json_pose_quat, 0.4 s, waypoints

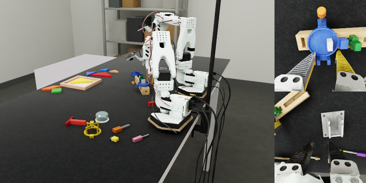R 157 -238 113, 2 0 -100, 11 -99 0, 15. L 145 -114 39, 2 -2 -100, 54 -84 3, 28. Camera -224 738 340, 42 -84 -35, -89 -45 0
{"right": {"position": [0.157, -0.238, 0.113], "rotation": [0.001, 0.998, 0.056, 0.012], "gripper": 0.015}, "left": {"position": [0.145, -0.114, 0.039], "rotation": [0.011, 0.959, 0.282, 0.009], "gripper": 0.028}}

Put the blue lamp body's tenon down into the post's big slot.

{"right": {"position": [0.157, -0.238, 0.114], "gripper": 0.014}, "left": {"position": [0.165, -0.091, 0.064], "rotation": [0.032, 0.953, 0.300, 0.017], "gripper": 0.027}}
